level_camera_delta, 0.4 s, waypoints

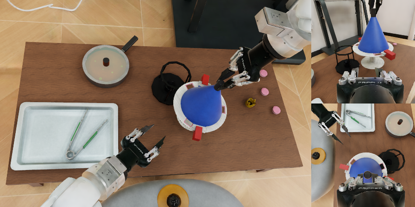R 275 566 330, -29 96 -3, -6 2 100, 20. L 129 691 228, 63 39 67, 71 5 -70, 45. Camera 1068, 16 90 41, 98 -18 0

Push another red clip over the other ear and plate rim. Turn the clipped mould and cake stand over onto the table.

R511512485499534499480 L490488513488524520499
